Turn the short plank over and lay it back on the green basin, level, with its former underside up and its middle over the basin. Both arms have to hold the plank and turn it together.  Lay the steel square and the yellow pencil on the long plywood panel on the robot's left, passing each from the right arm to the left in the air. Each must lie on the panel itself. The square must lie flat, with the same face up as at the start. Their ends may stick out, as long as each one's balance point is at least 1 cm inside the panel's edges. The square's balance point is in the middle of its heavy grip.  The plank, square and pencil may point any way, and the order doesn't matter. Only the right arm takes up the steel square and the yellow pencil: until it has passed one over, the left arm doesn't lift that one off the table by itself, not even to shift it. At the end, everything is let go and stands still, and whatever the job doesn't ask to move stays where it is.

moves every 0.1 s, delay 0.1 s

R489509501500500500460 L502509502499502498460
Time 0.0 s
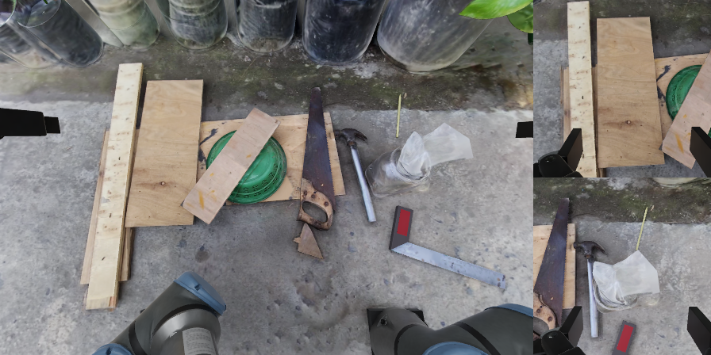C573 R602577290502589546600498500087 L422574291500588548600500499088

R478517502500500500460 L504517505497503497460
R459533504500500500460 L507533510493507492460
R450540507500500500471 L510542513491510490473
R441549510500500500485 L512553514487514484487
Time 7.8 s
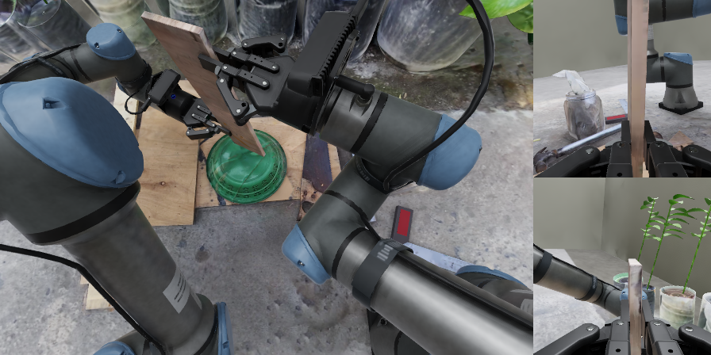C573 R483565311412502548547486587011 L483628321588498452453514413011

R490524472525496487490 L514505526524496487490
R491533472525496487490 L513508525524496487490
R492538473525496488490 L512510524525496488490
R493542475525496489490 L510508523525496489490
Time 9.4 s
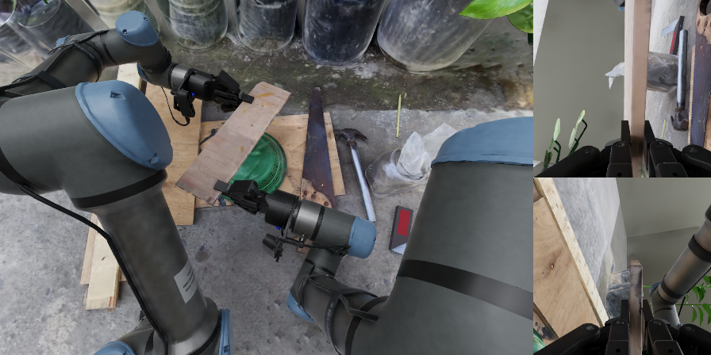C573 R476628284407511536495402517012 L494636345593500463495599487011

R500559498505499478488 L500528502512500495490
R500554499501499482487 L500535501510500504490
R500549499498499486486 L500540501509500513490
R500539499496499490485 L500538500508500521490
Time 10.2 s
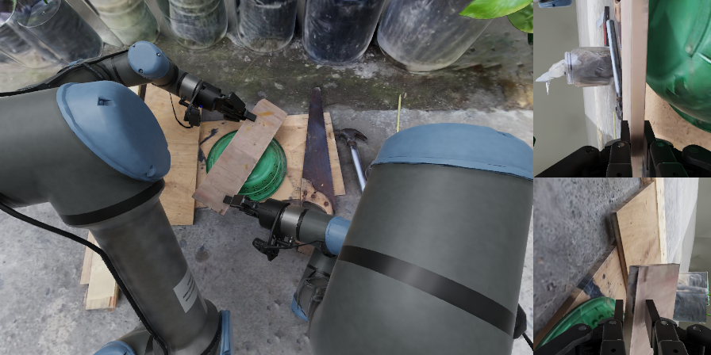C573 R476659283416542534461409516020 L495658346589528465474596510012

R500507500500500499480 L500506500500500502487
R500502500500500500482 L500502499500500500485
R500501500500500500482 L500502499500500500485
R500501500500500499482 L500501499500501500485
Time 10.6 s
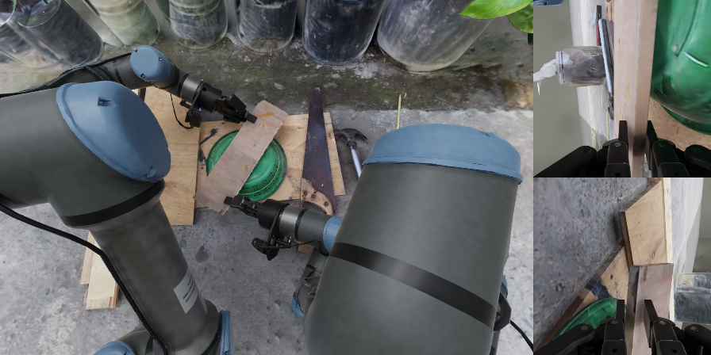C573 R476661283416543533460410516018 L494660346589531465472595511015

hold
hold
L500502499
hold
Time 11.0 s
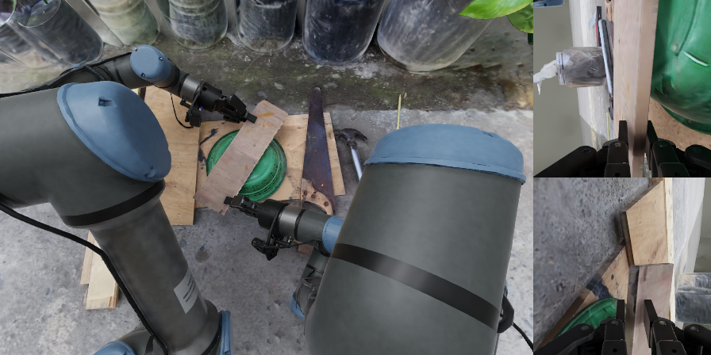C573 R476662284417544533459410516018 L495660346588531465472595511015

R500500500500500500527 L500502500500500500529
R500500500500500500527 L500502500500500500529
R512497495500500500527 L489500504500500500529
R523495491500500500520 L478497508500500500520
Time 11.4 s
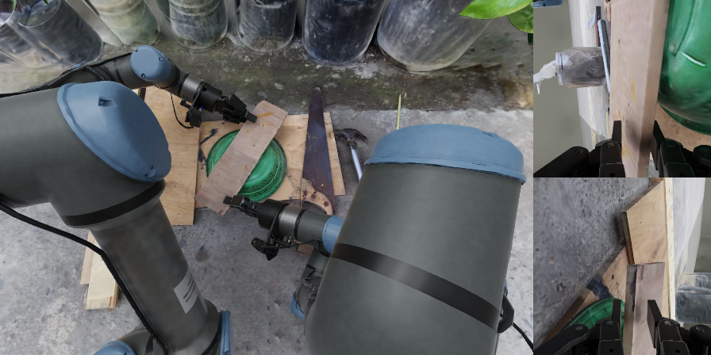C573 R477662283417544533459410516031 L494660346588531465472595512030

R546490485499500497507 L465485502506504503508
R559488483498500494500 L462476492513508505500
R572486483496500488500 L475464472524515509500
R574488485496500485500 L491461459530519511500
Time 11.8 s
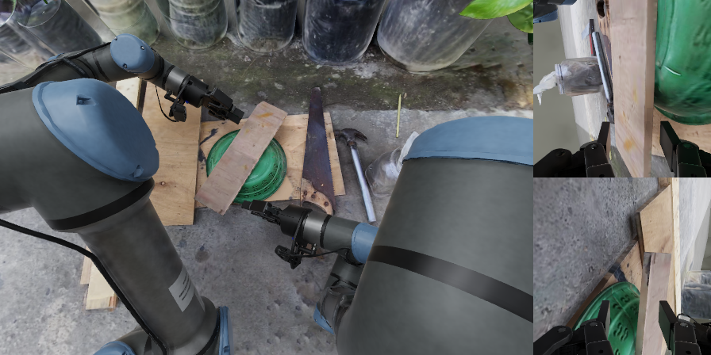C573 R493659278419549533454413518044 L483655345585538462469592523044

R574488487495500482500 L505461452534523513500
R573490487495500481500 L507465454534523513500
R566490489495500481500 L508468458535523513500
R562491490495500481500 L509468458535522513500
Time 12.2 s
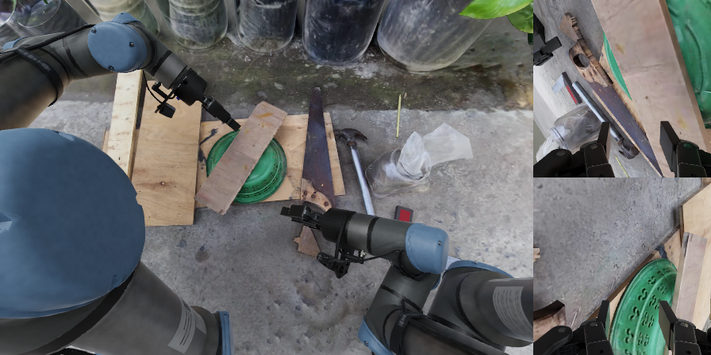C573 R520655273433568529436427523044 L484642329566565463468569565044

R560492491495501481500 L510468458535522513500
R562491491495501480500 L511467457534522513500
R568492491495501479500 L512466455533522512500
R572491490494500477500 L514464453532521512500
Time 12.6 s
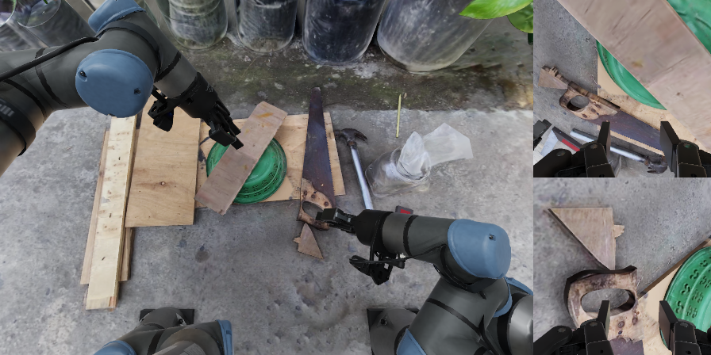C573 R543653269453585524420447528044 L487631313546587481483530594044

R577492490494500476500 L512469459524516509500
R577492490494500476500 L510475467516511506500
R579495490494501478500 L505487484507505502500
R578496490494501480500 L503495493503502501500
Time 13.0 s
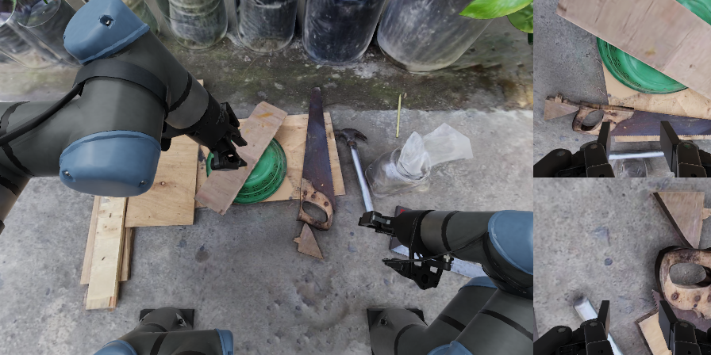C573 R570651265480597516408476531044 L491620299535594499500502600044

R575503491495500483500 L500500501
R572507492496500485500
R548518496498500491500
R527525499499501495500
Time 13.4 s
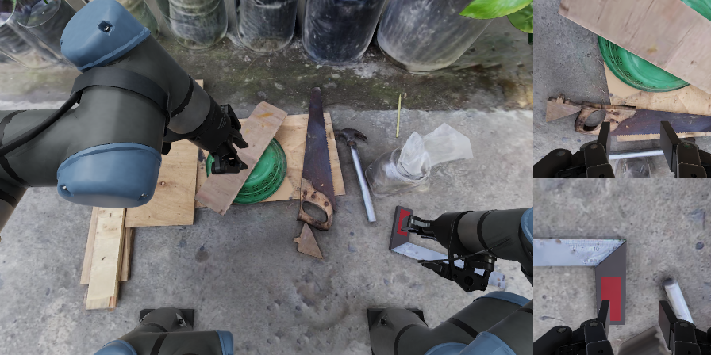C573 R597652262501599510406498533044 L491620299534594500500500600044

R506520501
R503508501
hold
hold
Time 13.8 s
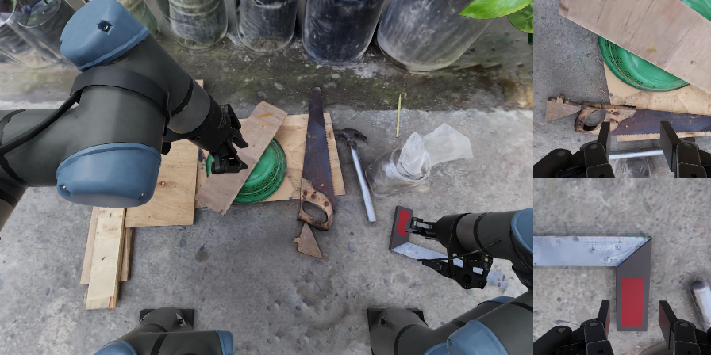C573 R601658261504599510406500533044 L491620299534594500500500600044

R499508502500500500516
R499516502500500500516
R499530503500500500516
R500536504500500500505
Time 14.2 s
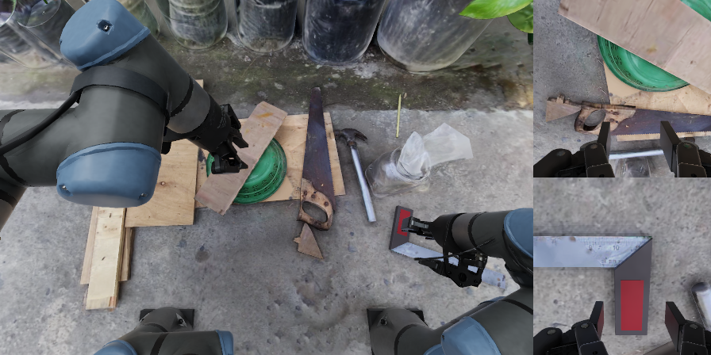C573 R601662262504599510406500533058 L491620299534594500500500600044

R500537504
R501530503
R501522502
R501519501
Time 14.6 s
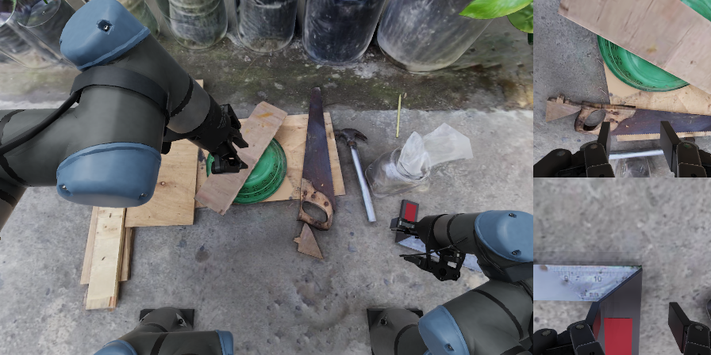C573 R601673263504599510406500533060 L491620299534594500500500600044

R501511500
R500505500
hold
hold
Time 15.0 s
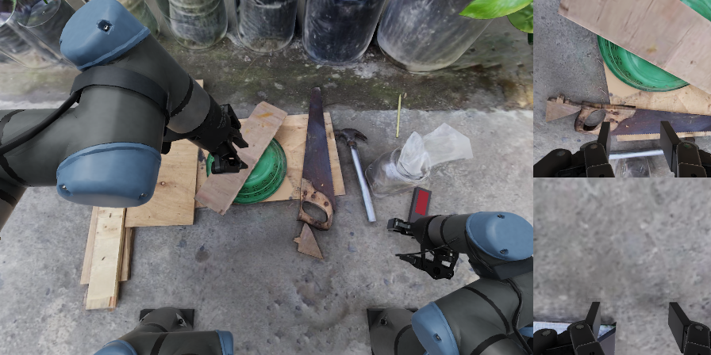C573 R601677263504599510406500533060 L491620299534594500500500600044

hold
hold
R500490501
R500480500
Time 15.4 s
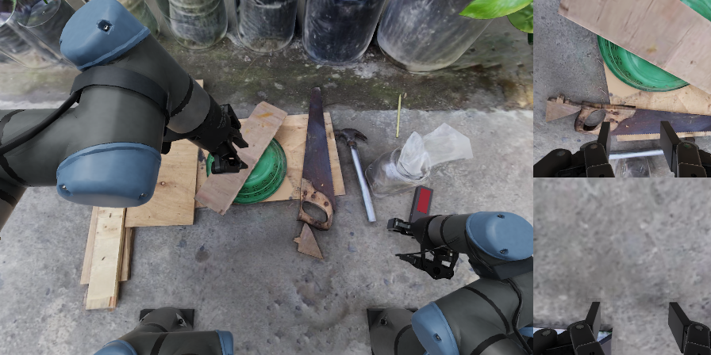C573 R601677263504599510406500533060 L491620299534594500500500600044

R507464506504501499500
R515457511507502498500
R529461521512504496500
R538471527515505495500
